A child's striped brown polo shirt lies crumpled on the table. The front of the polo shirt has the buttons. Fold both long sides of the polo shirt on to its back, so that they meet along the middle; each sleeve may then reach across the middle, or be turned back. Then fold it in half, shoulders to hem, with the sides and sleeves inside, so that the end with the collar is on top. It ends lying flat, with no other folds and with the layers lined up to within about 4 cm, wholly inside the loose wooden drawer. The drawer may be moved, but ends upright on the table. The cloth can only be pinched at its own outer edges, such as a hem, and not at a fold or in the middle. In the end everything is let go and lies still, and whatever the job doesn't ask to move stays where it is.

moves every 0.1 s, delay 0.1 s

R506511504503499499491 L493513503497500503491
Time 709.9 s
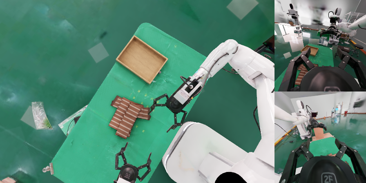C584 R521698233432511428429511569099e634687283 L506702214536514592593487465100e507688092

R513522509506499497491 L486527506494500506491
R516527512507499496494 L484531508493500508494
R511517508505499498500 L490518506496500505500
R511517507505499498491e506487506 L488518506495500505492
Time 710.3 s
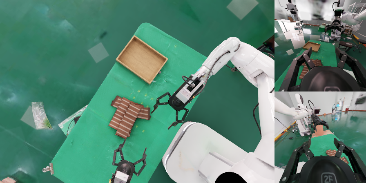C584 R526705236433518428428509569091e635685284 L501711216535524591594491466091e504687096

R513522510506499497491e507484507 L485527507493500506492e488491510
R515526515507500496494 L483531508493500507494e487491512
R510515509505499498500 L487518505496500505500
R511517508505499497491 L487518506496500505491
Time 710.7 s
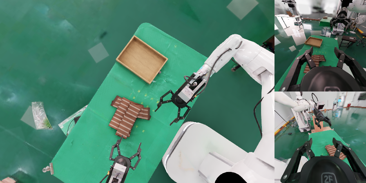C584 R531713240435526428427506568083e637681286 L496721218533534588594495466084e501685099

R513522510506499497491 L485526507494500507491
R516527512507499496494 L484531509492500507494
R511517508505499497500e505487505 L489518507496500505500
R511517508505499498491e505485505 L489518507496501505491
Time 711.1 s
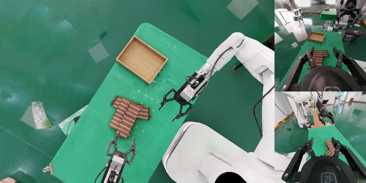C584 R536722243438534430426504567075e638679286 L491731220530544585594500466075e498685104

R512520513506499498491 L485527506494500506492
R515526514507499496494 L483531509493500507494e491495515
R510516508505500497500 L489519506495500505500e494495509
R511516508505500498491 L488518506495500505491
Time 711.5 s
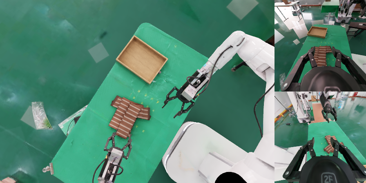C584 R541730247440542432425501566067e639676287 L485742223526553580594505466068e495684109

R514522510506499497491 L484525508494500507491
R517528512507499496493e504490503 L483531509493501508494
R511517508505499498500e503490503 L490518507496500505500
R510515510505499498491 L490518507496500504491
